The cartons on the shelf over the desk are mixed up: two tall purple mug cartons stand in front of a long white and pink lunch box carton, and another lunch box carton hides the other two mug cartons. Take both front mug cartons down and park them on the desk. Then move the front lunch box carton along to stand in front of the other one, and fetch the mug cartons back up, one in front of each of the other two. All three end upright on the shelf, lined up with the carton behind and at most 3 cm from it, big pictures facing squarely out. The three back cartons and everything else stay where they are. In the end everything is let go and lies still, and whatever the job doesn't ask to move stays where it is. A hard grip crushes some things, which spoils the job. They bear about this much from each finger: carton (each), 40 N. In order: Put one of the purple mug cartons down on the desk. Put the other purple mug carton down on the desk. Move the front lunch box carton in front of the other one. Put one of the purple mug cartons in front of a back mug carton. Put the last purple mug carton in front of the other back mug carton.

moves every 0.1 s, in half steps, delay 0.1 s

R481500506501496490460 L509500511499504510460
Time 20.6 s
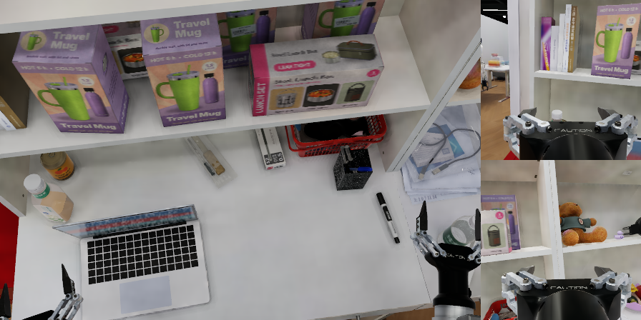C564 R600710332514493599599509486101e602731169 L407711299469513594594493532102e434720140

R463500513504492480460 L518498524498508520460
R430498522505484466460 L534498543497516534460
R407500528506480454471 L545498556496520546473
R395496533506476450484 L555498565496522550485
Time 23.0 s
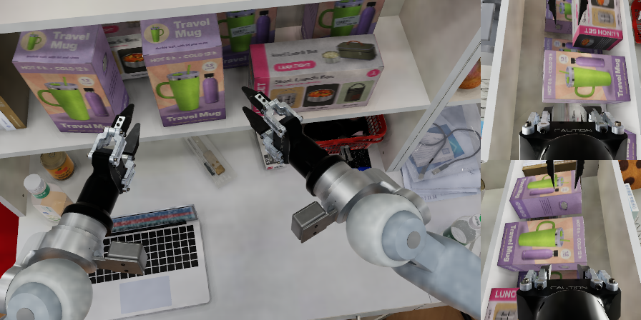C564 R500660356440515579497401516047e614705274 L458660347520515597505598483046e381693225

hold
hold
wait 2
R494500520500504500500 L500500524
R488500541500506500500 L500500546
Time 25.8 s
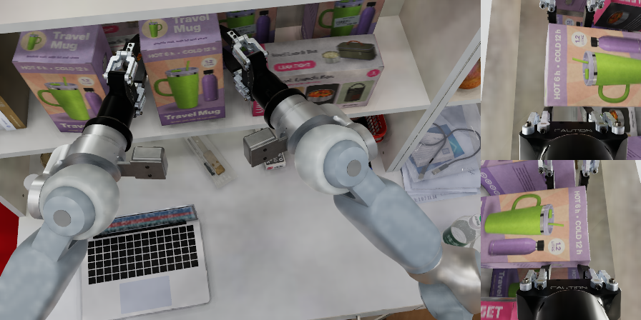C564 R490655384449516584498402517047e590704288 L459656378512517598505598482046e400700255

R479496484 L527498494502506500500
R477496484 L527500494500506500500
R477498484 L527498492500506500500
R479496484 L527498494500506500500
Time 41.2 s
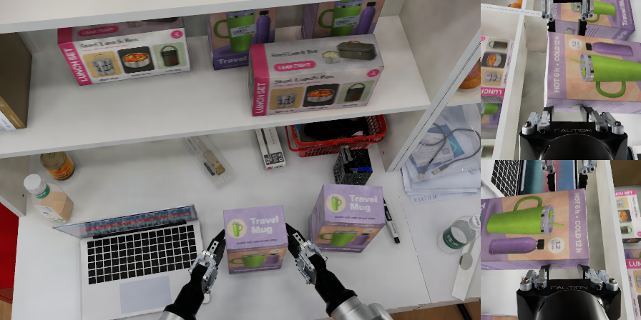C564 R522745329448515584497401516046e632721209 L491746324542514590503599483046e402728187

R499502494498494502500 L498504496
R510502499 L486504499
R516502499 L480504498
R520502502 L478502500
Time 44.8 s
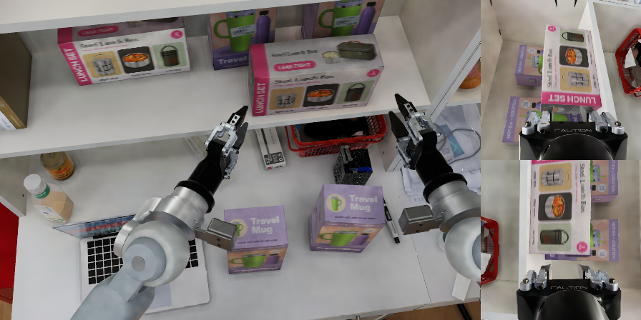C564 R569684372475516595497401516046e640707233 L502684364543515589503598482046e416726247

R493502600498490504500 L493506598498492502500
R495502580500492502500 L495506578498494502500
R497504562500494502500 L492502564500494500500
R487504533 L511504531
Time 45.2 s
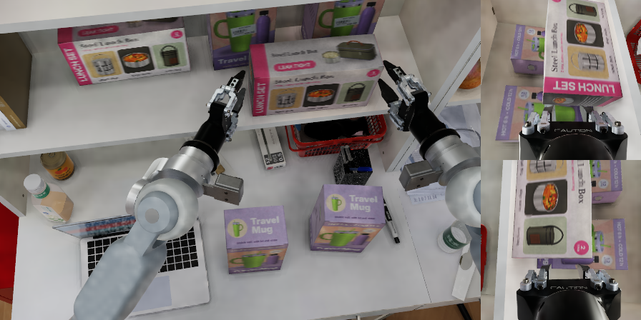C564 R566684391466516593498401517046e632710247 L502684383537515592504598482046e423722257

R473502508 L523504510
R462504495 L533502495
R462502493 L533500491
R470494493 L527492492
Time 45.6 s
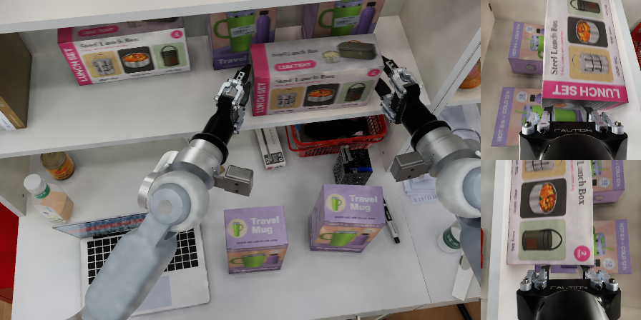C564 R564684392468516593498401517046e630711251 L504685385535515592504598482046e426722260

R473486492500494500500 L523484490
R473476484500494500500 L524474482
R474468476500494500500 L524466474
R476474478502494500500 L524472478
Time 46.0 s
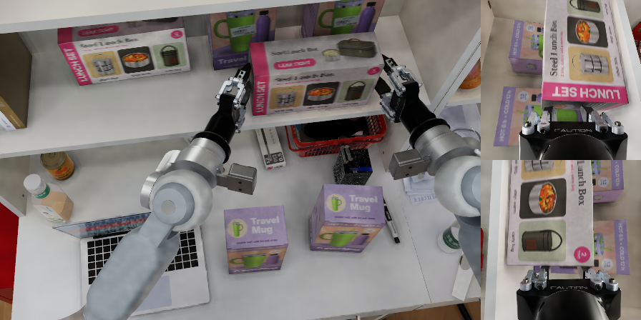C564 R563682391469518593498402518046e629711252 L505683384534516593504598481046e426721261

R475486486502494502500 L523482484502506500500
R475498490500492502500 L521494488
R475496490502492500500 L523494490
R475498490502494500500 L523496490
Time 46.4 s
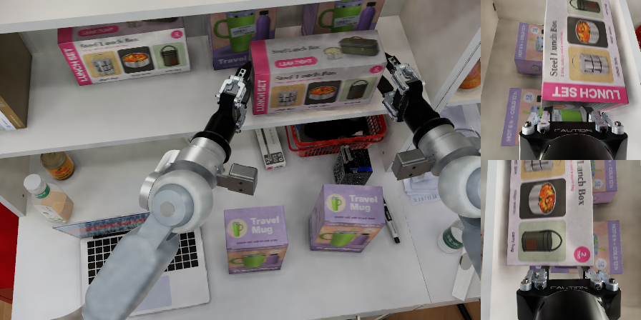C564 R563680390469517593498402518046e630710252 L505681383534516593504598481046e426720262

R475498490 L523496488
R475498490500494500500 L523496488
R475498490500494500500 L523496490
R475498490500494500500 L523496490
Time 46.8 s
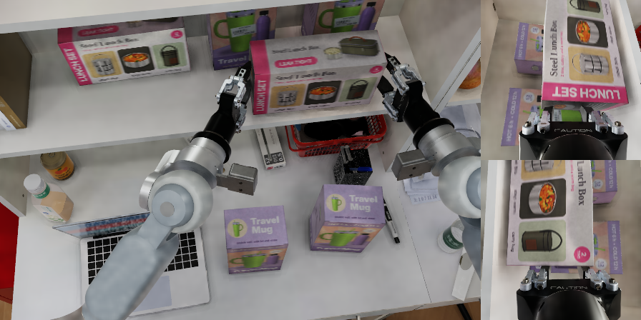C564 R563680390469517593498402518046e630710252 L505681383534516593504598482046e426720262

R475498490502494500500 L523496488
R475498492502494500500 L523496488
R475498492500494500500 L523496490
R475498490500494500500 L523496490
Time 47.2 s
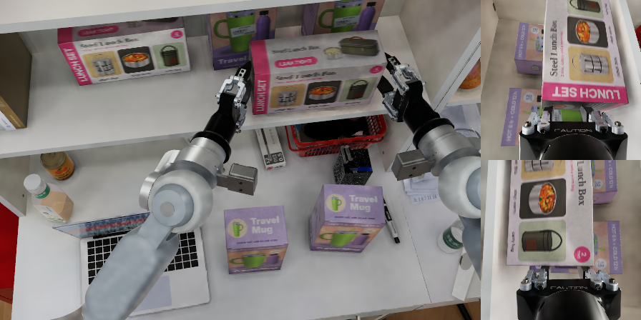C564 R563680390469517593498402518046e630710252 L505681383534516593504598482046e426720262

R475498490502494500500 L523496488
R475500492502494500500 L523496488
R475500490500494500500 L523496490
R475498490500494500500 L523496490
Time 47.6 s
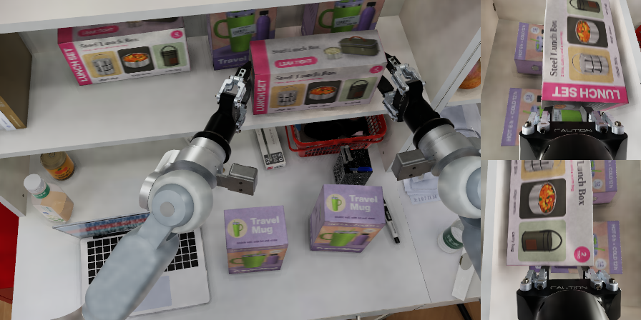C564 R563680390469517593498402517046e630710252 L505681383534516593504598482046e426720262

R475498490500494500500 L523496488
R475498492502494500500 L523496488
R475498492502494500500 L523496490
R475500490500494500500 L523496490
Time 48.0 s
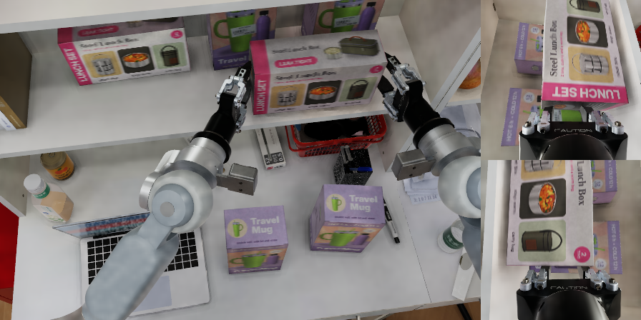C564 R563679390469517594498402517046e630710252 L505681383534516593504598482046e425720261

R457500488500492500500 L505494484
R439498487500492500500 L488494481502504500500
R405494482502490502500 L454492476502500500500
R385492478502488502500 L434490472500500500500
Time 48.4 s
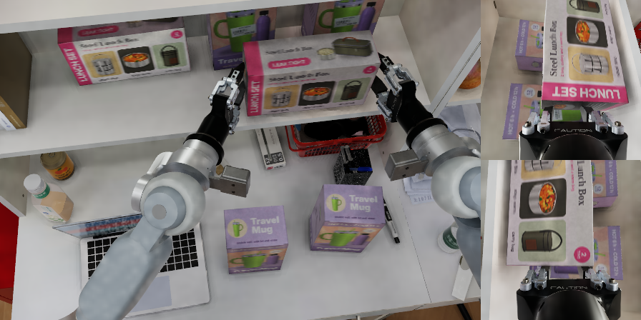C564 R557679390468517593498402518046e627711255 L498680381533516593504598482046e421721258

R364494476502484500500 L414490472500496500500
R352492475502482500500 L402490473502494500500
R348496475500480502500 L398492475502494500500
R348496473500480502500 L396492477502492502500
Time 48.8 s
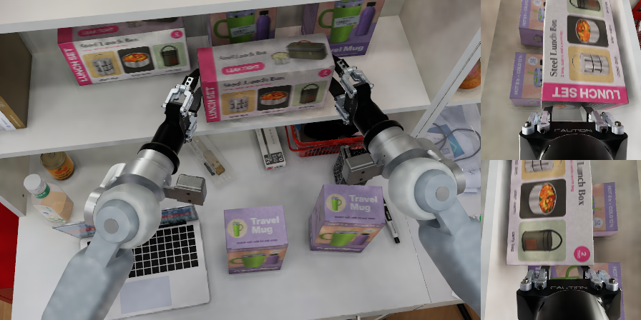C564 R536679388462517591498402517046e619713263 L478680378528517595504598481046e412721250

R350498475500480502500 L397494479502492502500
R350500475500480502500 L397494479502492502500
R352502473500480502500 L397494479502492502500
R352500473500480502500 L399494479502492502500
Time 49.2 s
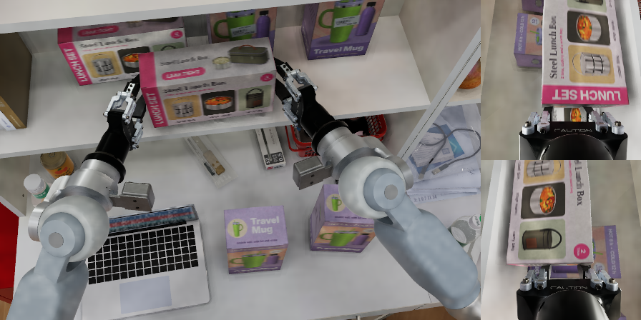C564 R510678385453516587497402517046e606715272 L452680375518517597505598482046e402719239

R352500475500480502500 L399496483502492500500
R352500473500482502500 L397496485500492500500
R366504490500484502500e417502533 L409500502500494502500e473480469
R379504505502488502500e419496531 L424500519502496502500
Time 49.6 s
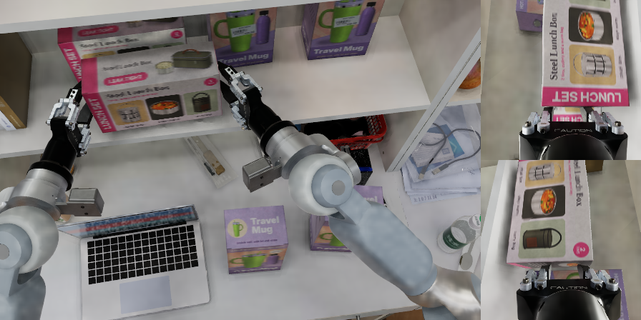C564 R483678384445516582498402517046e591715280 L425679373508517598505598483046e395717230

R421514525500494500500 L467514537
R453522534500498498500 L498522548
R476528520 L519528532
R476532496 L521532510
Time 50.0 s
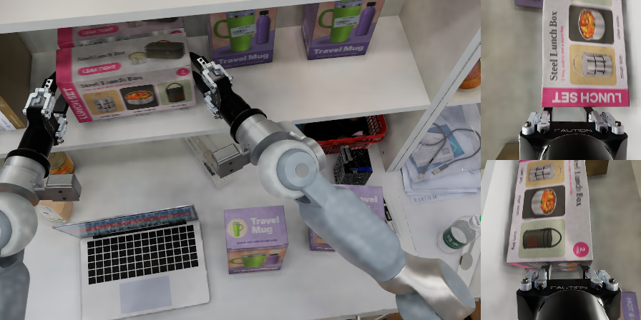C564 R476682391446516582498402517046e583715284 L418682380506517598505598483046e395715231

R481518488 L516518501
R487508489e512492503 L512508499
R500506496e520488504 L498504496
R512506503 L484504495
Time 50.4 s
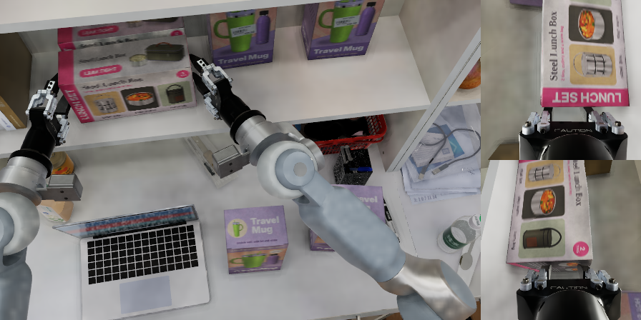C564 R475684392445515582498401517046e584715283 L417685381507516598505599483046e395716230

R516506503 L478502496
R518504506 L476502498
R512502503 L486500499
R506502501 L492500499
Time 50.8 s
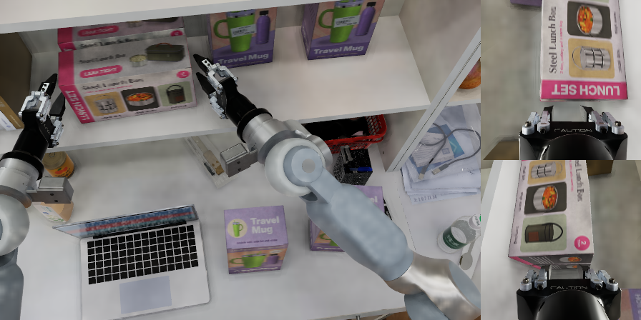C564 R478684392444516581497401517046e586714283 L415685380509516598505598483046e394715229

hold
L496500500
hold
hold
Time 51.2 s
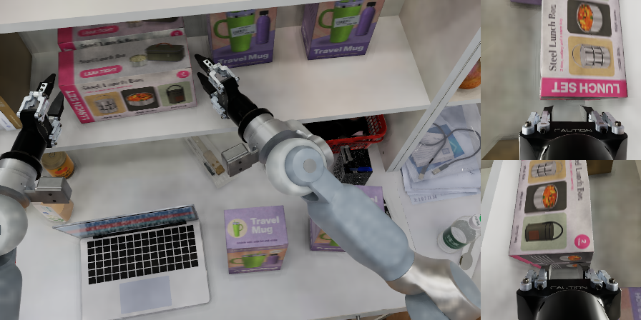C564 R478685392444516581497401517046e588715282 L414685380509516598505598483046e394715227

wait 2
R504500478 L502500478500496500500
R508500457500496500500 L506500456500494500500
R515500421500492500500 L517496419500492502500
R521500395500490502500 L520496391500488504500
R523498378500490502500 L531494376500490504500
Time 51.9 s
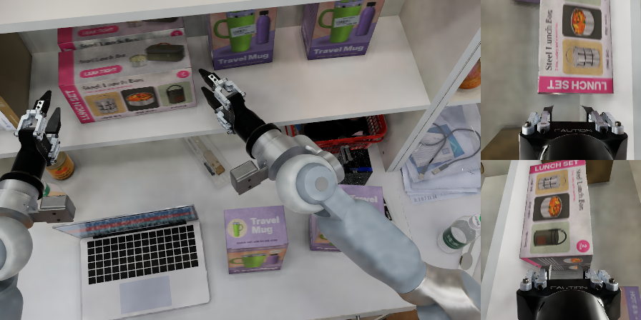C564 R481685381441516579497401517046e593717278 L414686368502517598506598483046e392716218

R525500374500490502500 L535494373500490504500
R539502381502492502500 L560498387502498502500
R556510390 L587504399502508502500
R570514412500504500500e563520417 L609512425502516498500
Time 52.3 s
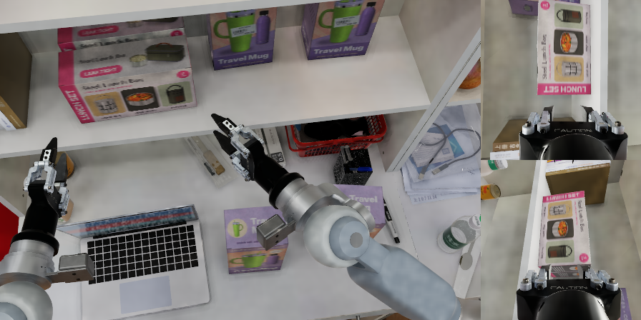C564 R488686357436515576497401517046e607721266 L422687345497518598505598483046e390716200

R574516430500508500500e558518415 L623514447502524496500
R577520441500508500500 L628520459500526496500
R579520445500508498500 L628522461500526496500
R579522447500510498500 L630522459500526496500
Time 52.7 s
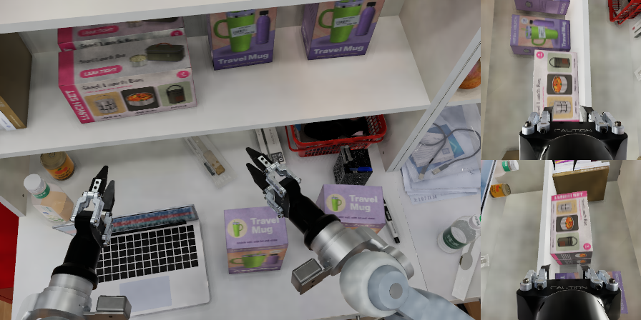C564 R504689343440515579498401517046e621723248 L446690334512517598504598483046e393719193

R579522447500510498500e556490392 L628524459500526496500
R575540446498508498500e551484378 L624536461500526496500
R575550448500508500500 L618548460499526494500
R562578453498508500500 L600574463498522496500
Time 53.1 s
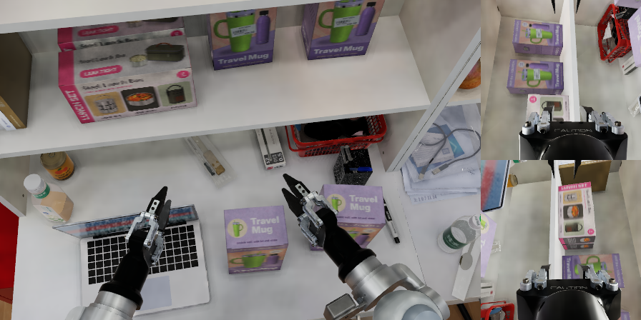C564 R522696331446514583499401516046e634717224 L473698325533515593503598483046e396722191

R550598460498506498500 L579592467498516496500
R531602471 L548600474496510496500
R520600482494502497500e497498442 L526594482496506498500
R509576491e489510463 L511574491
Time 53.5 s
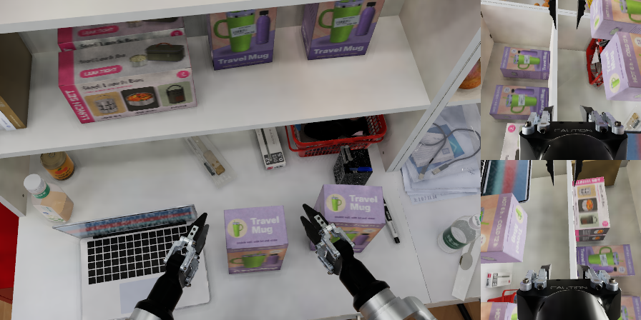C564 R528711325448514584498401515046e639711207 L484712320540514590503599483046e399724185

R505558494 L505554494
R502530498 L502526496
R500516500 L502512498
hold
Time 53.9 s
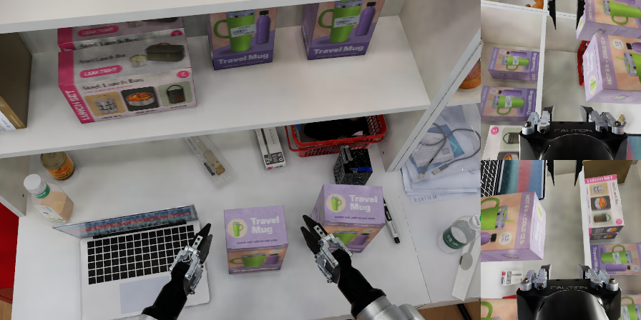C564 R529721324448516584498402517046e638712203 L485722319541515590503598482046e401724181

hold
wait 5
R497516506500498500500 L501516508
R493532511 L505532514500504500500
R490560517500496500500 L506560519
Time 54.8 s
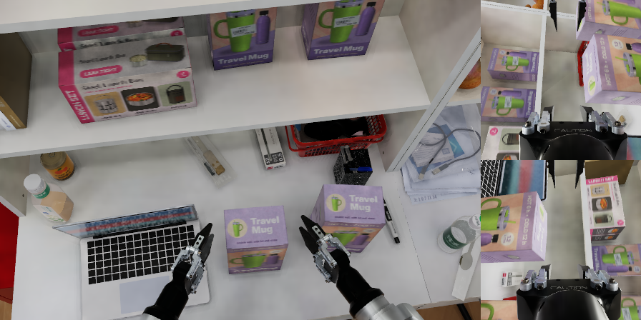C564 R528723325448516584498401517046e637714203 L486723320542515590503598482046e401725181

R486578519 L506578521500502500500
R492586517 L509588515
R493580509 L505584512
R495564506 L503566508
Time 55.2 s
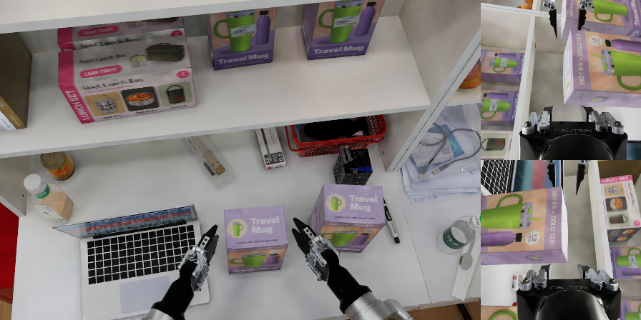C564 R526737328446515583498401516046e633720204 L487738323543514589503599483046e405729182

R497552506 L501552506
R486526501 L514528503
R474510496 L526510500
R469500489 L531500495
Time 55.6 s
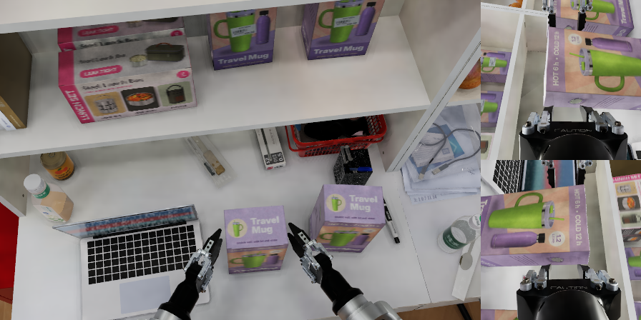C564 R524746329446516583497401517046e629724203 L490746324543515589503598482046e408731183

R469496485 L531498491
R473488486 L525490490
R475480486500494504500 L523482490498506498500
R477460484500492504500 L521460488498506496500
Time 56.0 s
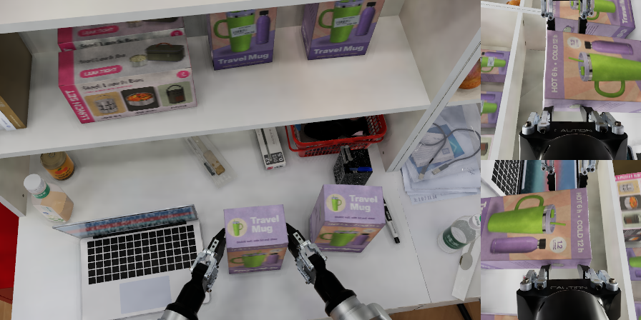C564 R522746329449516584497402517046e627726204 L491746325541516590502598482046e409733183

R477440484500492504500 L521440490500506496500
R479448488504494504500 L521450490504506496500
R479472486504494504500 L521472490504506498500
R479488484500494502500 L521488488
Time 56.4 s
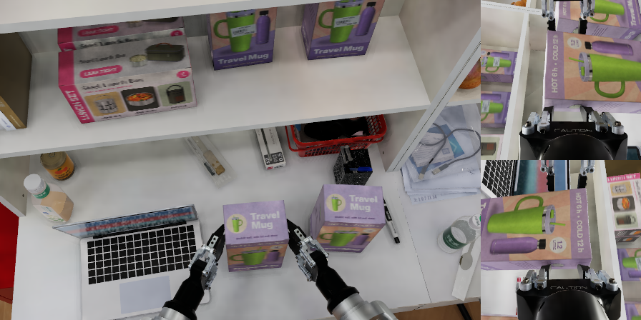C564 R522740329448516584497402517046e629725205 L491740325541516590503598482046e408732184

R479490486500494502500 L521490490
R479488486502494504500 L521488490
R479488486502494504500 L521488490
R479490484500494502500 L521490490
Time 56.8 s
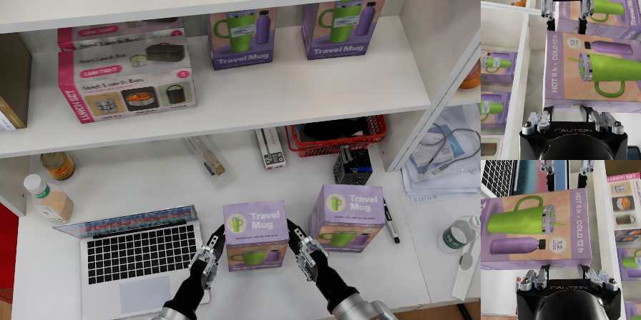C564 R522739329449516584497402517046e629725205 L491740325541516590502598482046e408732184

R477492484500494502500 L521490490
R477490486502494504500 L521490490
R479490486502494504500 L521490490
R479490484500492504500 L521490488
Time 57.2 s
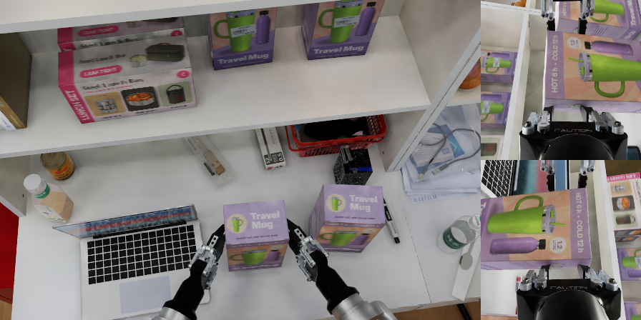C564 R522739329449516584497401517046e629725205 L491740325541516590502598482046e408732184

R477490484500492502500 L521490488
R479490484500494502500 L521490490
R479490486500494502500 L521490490
R479490486502494504500 L521490490
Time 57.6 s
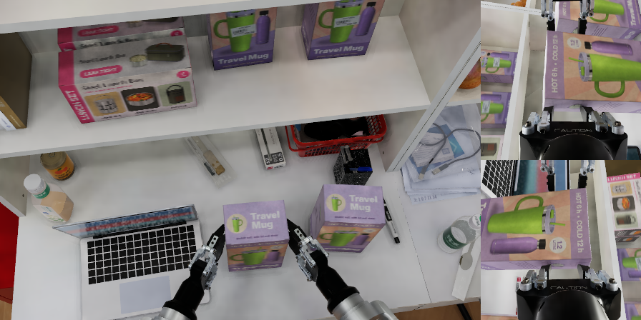C564 R522739329449516584497402517046e629725205 L491740325541516590502598482046e408732184

R477490484502494504500 L521490490
R477492484500494504500 L521492488
R477492484500494502500 L521492488
R479492484500494502500 L521492488
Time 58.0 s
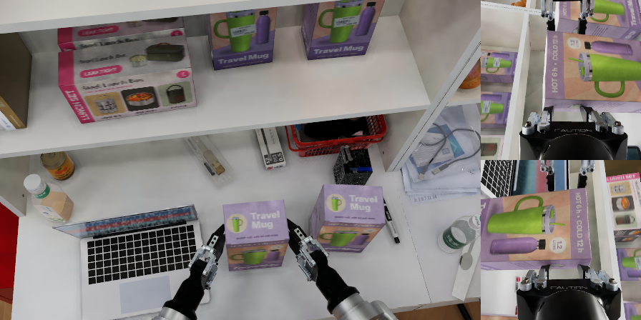C564 R522739329449516584497401517046e629725205 L491740325541516590502598482046e408732184

R477490484500494504500 L521490490
R477490484500494504500 L521490490
R479470486500492504500 L521470490500506496500
R479450486500492504500 L521450490500506496500
R477408488504490504500 L521408494502508498500
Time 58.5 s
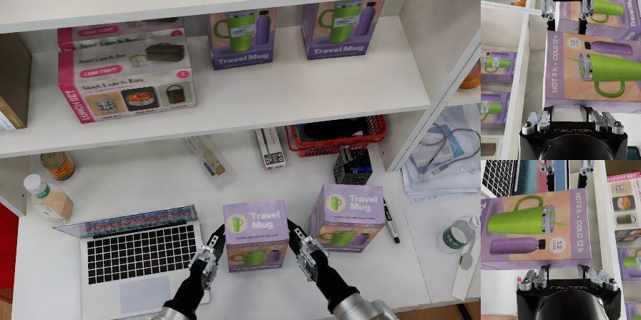C564 R522738329448517584497402518046e629724206 L491738325541516590503598481046e408732185

R477386488504490504500 L521384494502508498500
R479358490504490504500 L521358494506510497500
R479350488504490504500 L521352492504510496500
R477342488506488505500 L521344494506510497500
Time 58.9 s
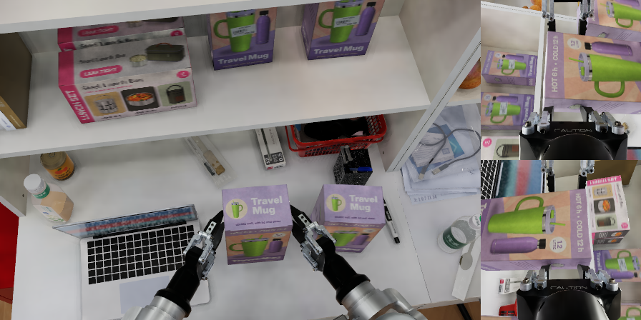C564 R522714330446518582498402519046e632721213 L491715326544518588503598479046e405731195

R479344488506488503500 L521346492506510497500
R487348489506490503500 L529348492506512499500
R495348492506492503500 L537348495506512499500
R516358497506498501500 L558358503506514497500
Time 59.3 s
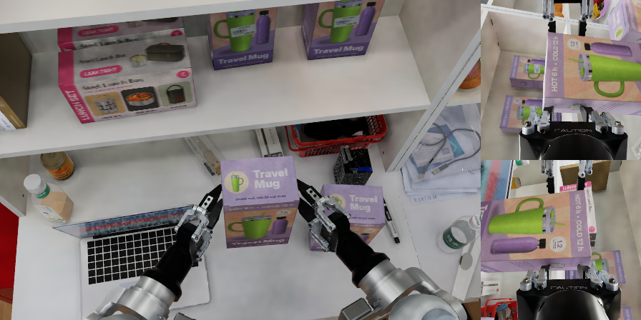C564 R523690332444517581498402520046e633719225 L492690328546517587503598480046e404730213

R536366501506504501500 L578368509504516496500
R559394509504510498500e504474545 L601396519502518498500
R577412517504514498500e508476525 L618414526504520498500
R589440520502518498500 L632442530502522500500
